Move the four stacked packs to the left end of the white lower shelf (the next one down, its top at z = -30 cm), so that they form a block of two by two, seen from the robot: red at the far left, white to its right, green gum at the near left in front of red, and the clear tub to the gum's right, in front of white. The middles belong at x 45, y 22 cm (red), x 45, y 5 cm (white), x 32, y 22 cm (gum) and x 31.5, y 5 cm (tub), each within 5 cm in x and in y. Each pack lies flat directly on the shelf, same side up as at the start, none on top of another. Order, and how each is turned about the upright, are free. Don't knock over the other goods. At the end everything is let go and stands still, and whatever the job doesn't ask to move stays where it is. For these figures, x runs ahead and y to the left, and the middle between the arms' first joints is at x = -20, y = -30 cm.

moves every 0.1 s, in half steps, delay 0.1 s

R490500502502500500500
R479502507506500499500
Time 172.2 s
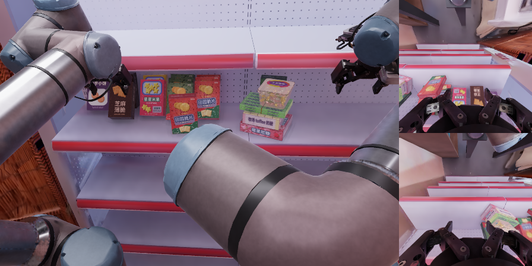C532 R602580425504587549400499509088 L437581442505588548401501510087

R448504515514498498500
R420508525522496498500
R379512535534494497500
R348514545542492495500
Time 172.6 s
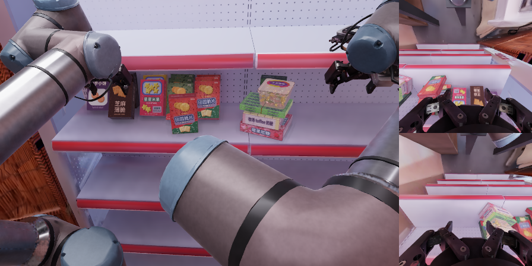C532 R595580428504584554400499508088 L437581442505588548401501510087

R316516549554488494500
R295518552563486494500
R281518548571484496500
R272518544578482499500
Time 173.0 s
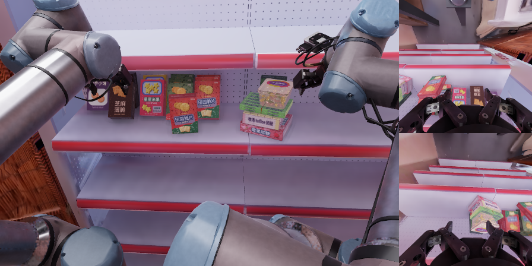C532 R574582435504569572400502503088 L437581442505588548401501510087

R276516535579480503500
R280518527580480504500
R302516518572482508500
R321516511567482510500
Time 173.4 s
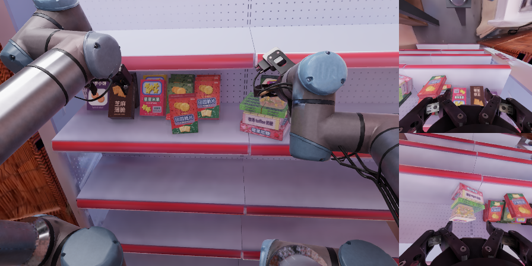C532 R552583440499548588400503497088 L437581442505588548401501510087

R358512503554486509500
R392510497541490508500
R433508495526494506500
R462506495516496504500
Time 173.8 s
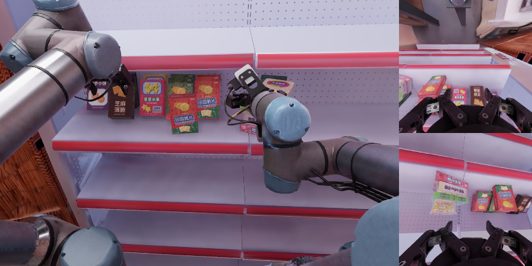C532 R533585441491524597400501491088 L437581442505588548401501510087

R481506497507498502500
R491504498
R496504499
R498504499
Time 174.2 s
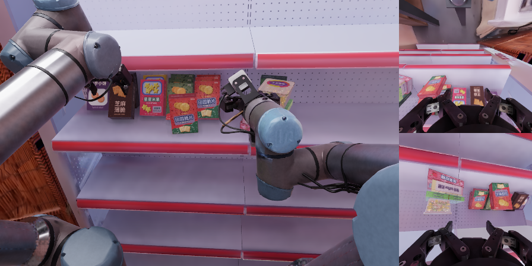C532 R531585441490521597401500490088 L437581442505588548401501510087

hold
hold
hold
hold
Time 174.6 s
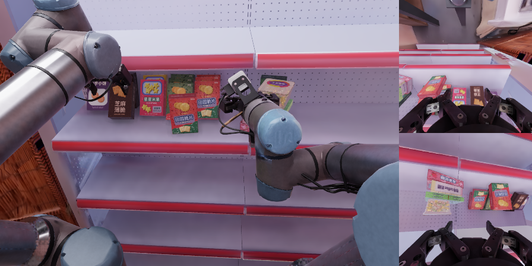C532 R530586441490521597401500490088 L437581442505588548401501510087

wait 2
R499506513
R498514525
R495532553
R493544578
R491554601
R490562614
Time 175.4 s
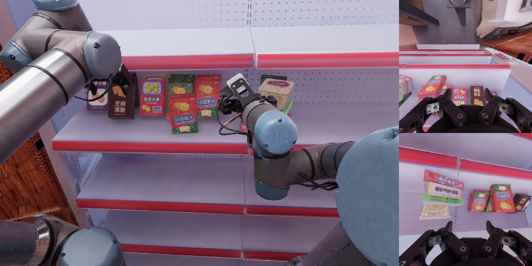C532 R530590447490522597400500490088 L437581442505588548401501510087

R491562612
R494558605
R503546586
R515534566
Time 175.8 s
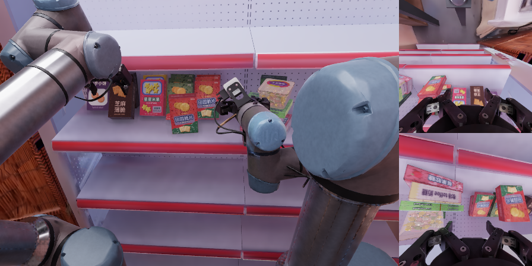C532 R529598460490522597400500490088 L437581442505588548401501510087

R530520546
R540508529
R550502516
R554498509
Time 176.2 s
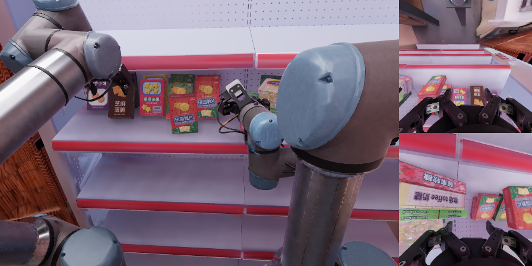C532 R532601465490521597400500490088 L437581442505588548401501510087

R556500502
R557498498
R557498498
R557498496
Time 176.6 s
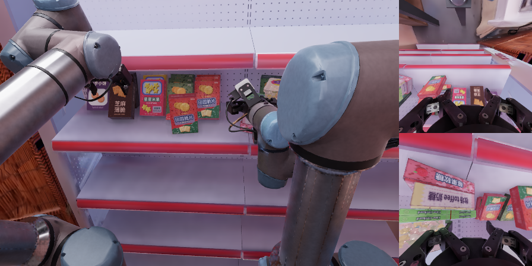C532 R538601466490521597400500490088 L437581442505588548401501510087

R551498497
R547498496
R534498497
R524498498
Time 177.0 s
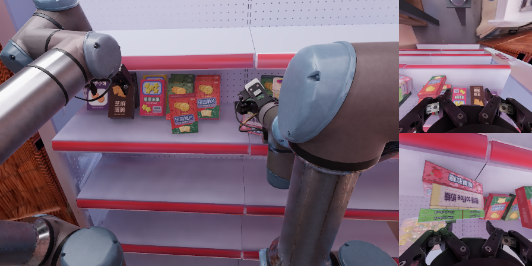C532 R545601465490521597400500490088 L437581442505588548401501510087

R510498491
R500498484
R494490462500502502500
R491482442
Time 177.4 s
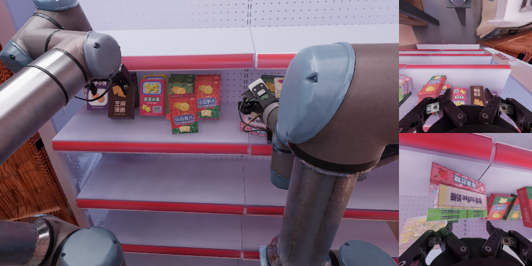C532 R546600464490521597400500490088 L437581442505588548401501510087

R508456426503506514500
R526432417504510522500
R553416426504516540500
R575408438504522555500
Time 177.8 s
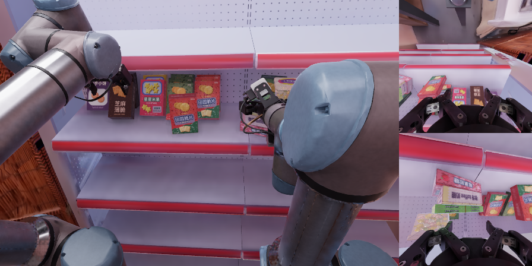C532 R548595455492519598400494493088 L437581442505588548401501510087

R583430452503526569500
R583456462502526580500
R575492469501526586500
R565522473500526591500
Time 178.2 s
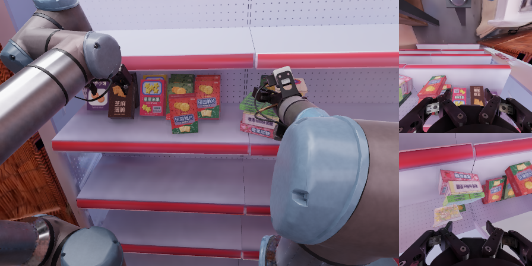C532 R557587450497517599406465503088 L437581442505588548401501510087

R558540475499526593500
R553548474499526593500
R552542476499526593500
R550536479499526593500
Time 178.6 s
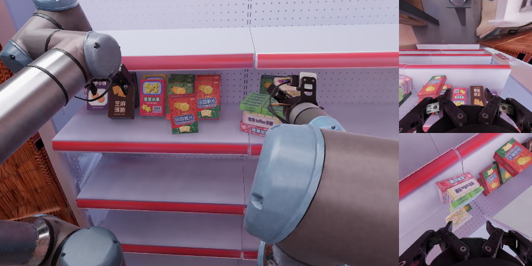C532 R564592447501517599427432513088 L437581442505588548401501510087

R551520483501526593500
R552508485503526592500
R551498489502524590500
R549490491503524586500
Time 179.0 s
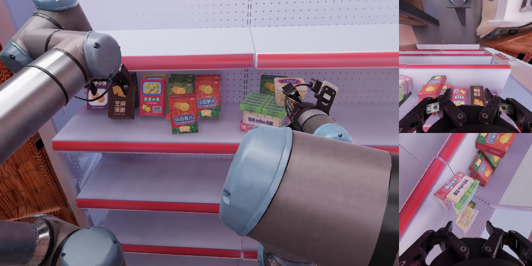C532 R570594445505518598456412518088 L437581442505588548401501510087

R544486495503522576500
R540486496502518565500
R531488498503514551500
R523486500503510536500
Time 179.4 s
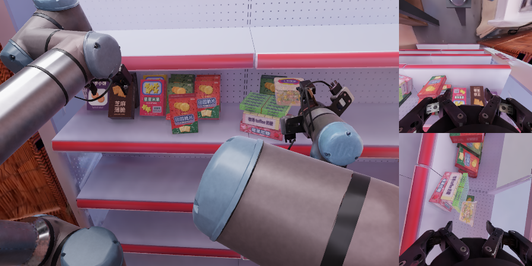C532 R576593444508520598491402520088 L437581442505588548401501510087

R515488502502506522500
R509490502502504514500
R506492500501502506500
R504492501
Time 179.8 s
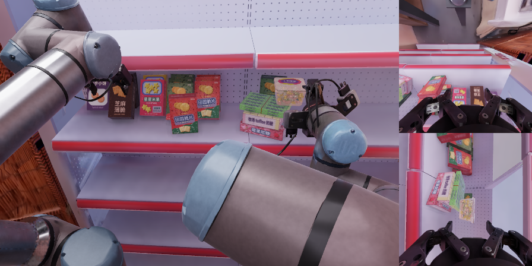C532 R577593444509520598502402520088 L437581442505588548401501510087

R502492501
R502494501
R500494502
hold
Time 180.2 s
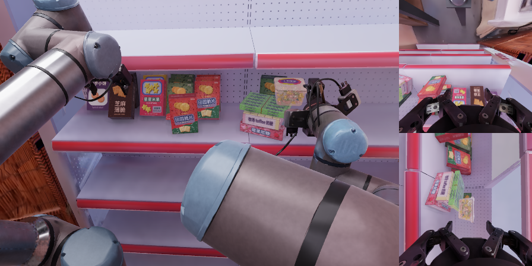C532 R578592444509520598502402519088 L437581442505588548401501510087

hold
hold
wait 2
R501506510502500500500
R504510522504500501500
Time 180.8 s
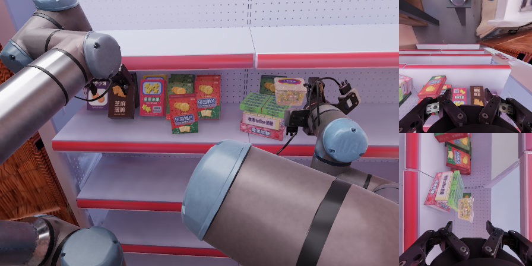C532 R577591444509519598502402519088 L437581442505588548401501510087

R506516546508500500500
R509522568513500501500
R510526586516500500500
R511528598516500500500
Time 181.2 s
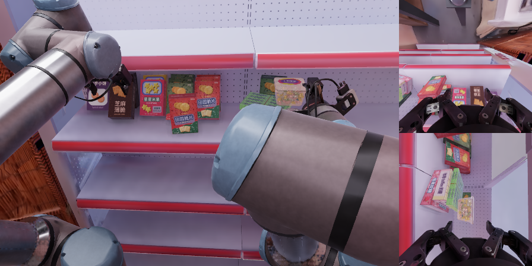C532 R578593450509516598501401515088 L437581442505588548401501510087

R510524596514500498500
R509520591510500499500
R507514583506500500500
R507508575
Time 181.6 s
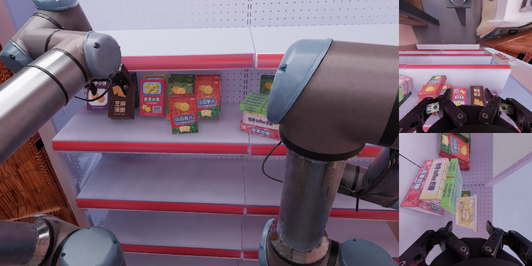C532 R580596461509510599501401510088 L437581442505588548401501510087

R506504563
R505502552
R503500536
R502500522
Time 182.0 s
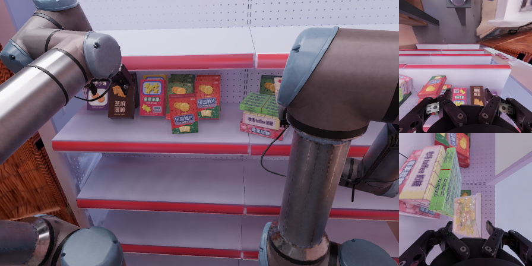C532 R580596469509509599501400509088 L437581442505588548401501510087

R501498510502500500469
R500498502502500500469
R501496496502500500460
R500494492502500500460
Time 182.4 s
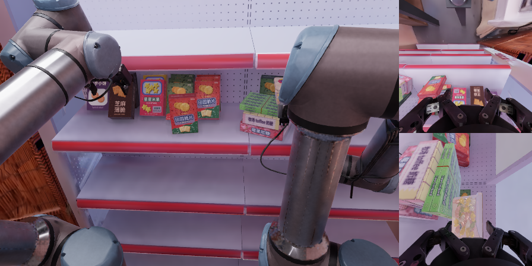C532 R580596470509509599501400509073 L437581442505588548401501510087

R499494490502500500460
R499492488502500500460
R499492488502500500460
R499488490500500500460
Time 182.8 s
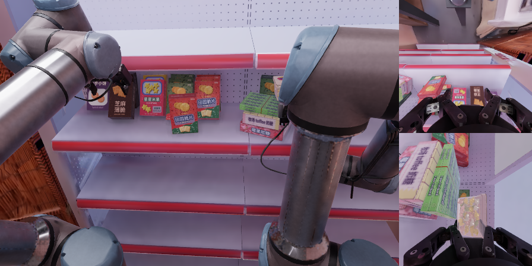C532 R580595469509508599500400508056 L437581442505588548401501510087

R500488492500500500460
R500490494
R501494496
R501496496
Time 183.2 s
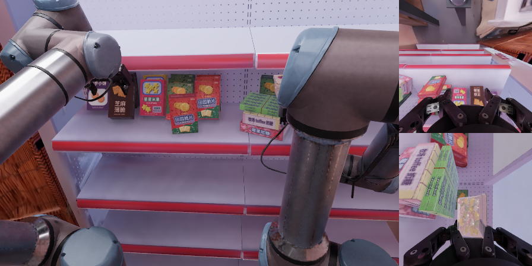C532 R580593469509507599500400507056 L437581442505588548401501510087

hold
hold
hold
hold
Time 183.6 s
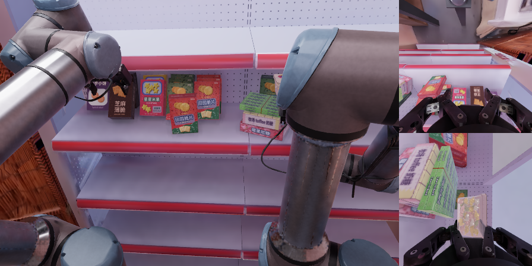C532 R580593468509507599500400507056 L437581442505588548401501510087

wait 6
R496498493
R494496483500502502490
R479490458500506502490
R467486434499508502490
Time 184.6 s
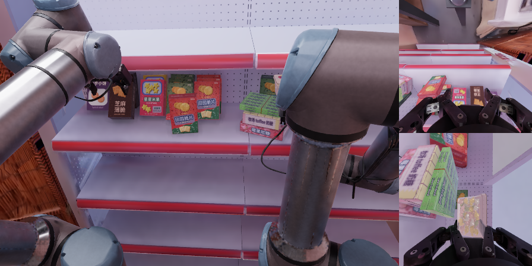C532 R580593467509508599501400508056 L437581442505588548401501510087

R440482404497512505490
R420480380495512505490
R387486364493508504490
R362490356493502504490
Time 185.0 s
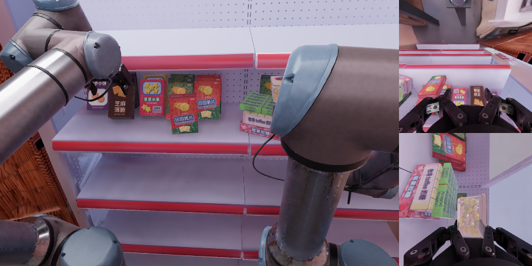C532 R572591455514509599503400509056 L437581442505588548401501510087

R333506365490484501490
R314518378491470496490
R297538401490450492490
R288554422489434488490
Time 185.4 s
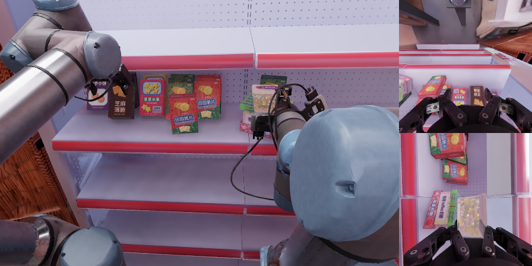C532 R551591440506513599502401513056 L437581442505588548401501510087

R284572438487424483490
R280584449489418480490
R285596452488420476490
R289604451486424477490
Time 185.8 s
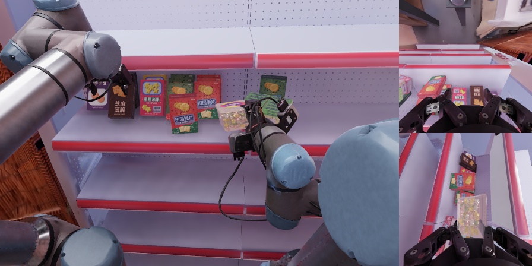C532 R529599434480518596492402517055 L437581442505588548401501510087

R297614451485432475490
R303620449485440473490
R311622455487450474490
R319626462487456474490
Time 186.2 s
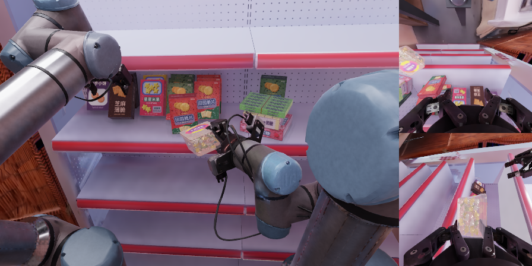C532 R501615427454529584474405519055 L437581442505588548401501510087

R328632474490466476490
R337638484490472476490
R345644500493480479490
R353648515496488483490
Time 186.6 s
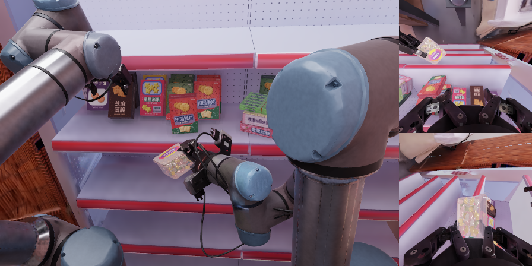C532 R481631424446538575462409519055 L437581442505588548401501510087

R363650537497496486490
R371650554500504492490
R382650578501514498490
R391648598503522503490
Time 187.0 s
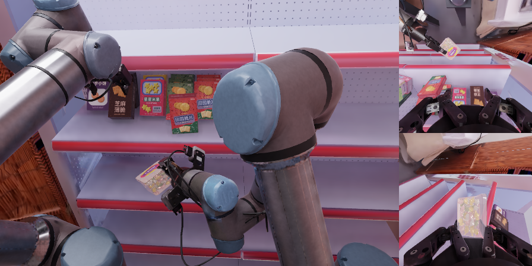C532 R467647428447542574457412519055 L437581442505588548401501510087

R401644620503536512490
R407638637503544518490
R412630650500556525490
R414624658499564527490
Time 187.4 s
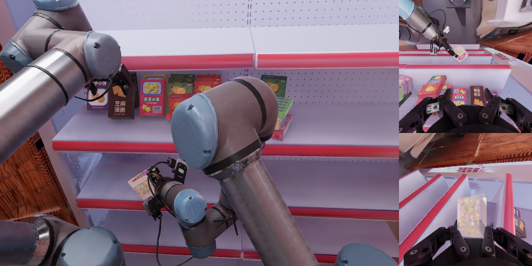C532 R454666444457539582465410525055 L437581442505588548401501510087

R418618655493570531490
R420610648489572532490
R430604629489564530490
R438598613488556526490
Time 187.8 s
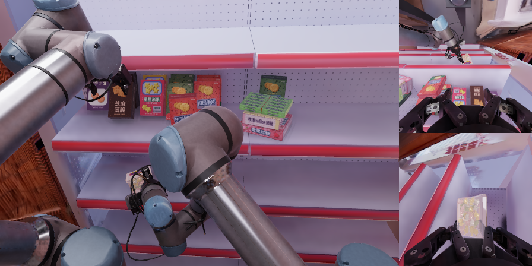C532 R444680463478538590484408536055 L437581442505588548401501510087

R454584586490542519490
R465574567493530514490
R478554543494518508514
R486536526495510505507
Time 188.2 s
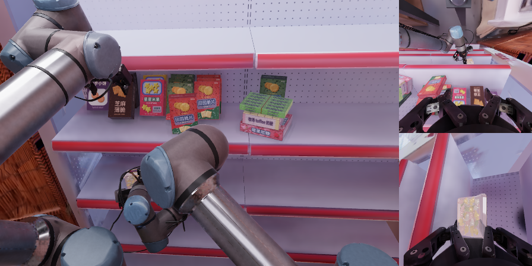C532 R439691473490541591498409541055 L437581442505588548401501510087

R491520513494506501516
R494510501493502498516
R497504495491500496521
R498498490488500495517
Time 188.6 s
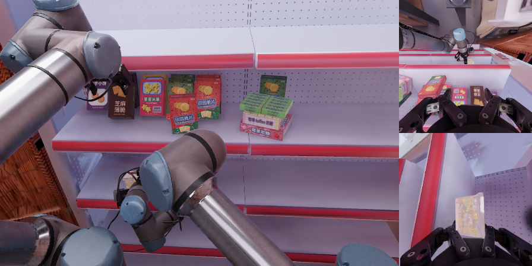C532 R438694474492543590499410543070 L437581442505588548401501510087

R496494484488500495518
R499496480488500495517
R499494473493500496509
R500494467495498497508
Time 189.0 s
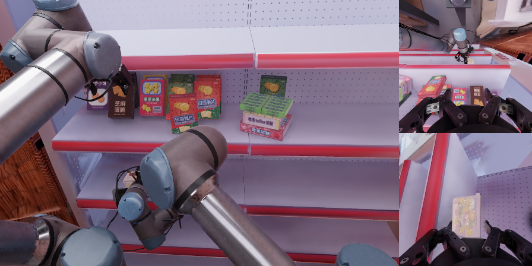C532 R438693472493548588497412547087 L437581442505588548401501510087

R502488460
R505484453498496500500
R513474439500486502500
R521464429502478501500
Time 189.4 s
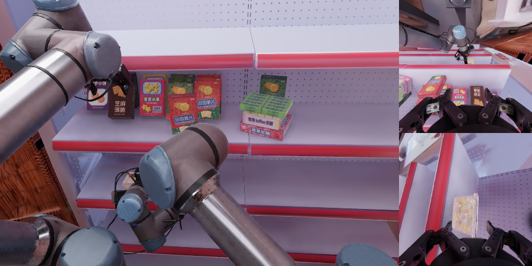C532 R439692467492549587495413549088 L437581442505588548401501510087

R534456413505462503500
R543448402507450502500
R550446396507444502500
R552444396509442502500
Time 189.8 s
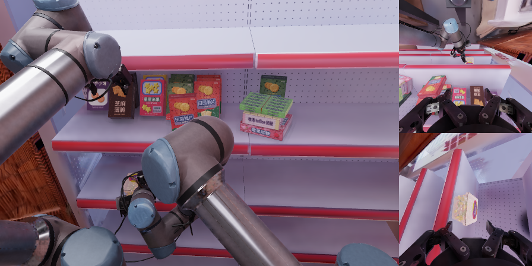C532 R443688457477547585488412546088 L437581442505588548401501510087

R545450410507450502500
R538456424507458502500
R526468448504470501500
R517478469502482501500
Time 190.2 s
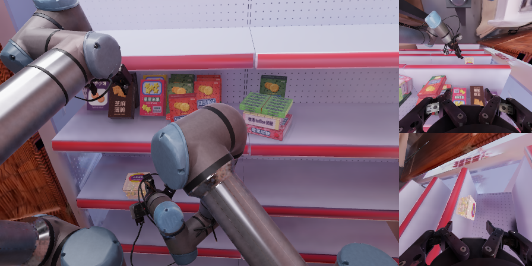C532 R448683447462545581481411541088 L437581442505588548401501510087

R508488483502490500500
R504492493
R501496498
R502496500
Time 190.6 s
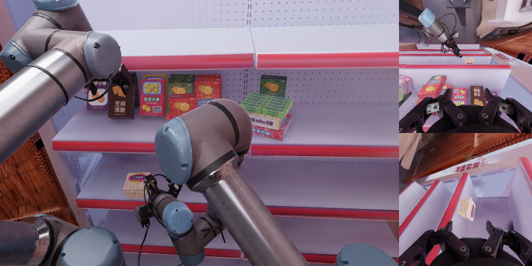C532 R449681444457544579479410539088 L437581442505588548401501510087

hold
hold
hold
hold
